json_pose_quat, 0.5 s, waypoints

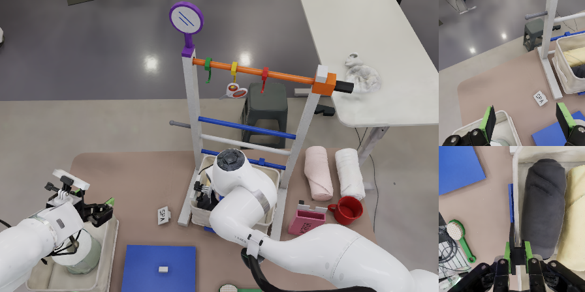R 415 -40 202, 0 1 -100, 97 -24 0, 21. L 386 310 413, 73 -27 -63, -36 -93 -3, 83. Camera 3 -10 1233, 55 0 -84, -1 -100 0
{"right": {"position": [0.415, -0.040, 0.202], "rotation": [0.003, -0.788, -0.615, -0.003], "gripper": 0.021}, "left": {"position": [0.386, 0.310, 0.413], "rotation": [0.068, 0.886, -0.172, 0.425], "gripper": 0.083}}

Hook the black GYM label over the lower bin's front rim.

{"right": {"position": [0.415, -0.040, 0.192], "rotation": [0.004, -0.788, -0.615, -0.001], "gripper": 0.000}, "left": {"rotation": [0.068, 0.886, -0.172, 0.424]}}
